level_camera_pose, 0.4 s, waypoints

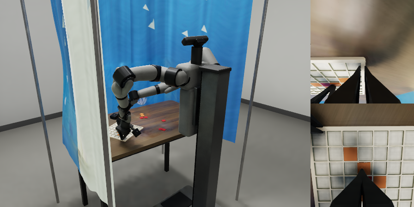R -233 698 1406, -17 94 -30, -87 0 49, 0. L -204 702 1296, -22 97 13, -50 0 -87, 7. Camera 719, 0 34 94, 100 0 0
R442674602483594470413500549000 L449675574478597513450500413007

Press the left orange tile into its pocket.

R439675601483594470413500549000 L450676574478597513450501413002
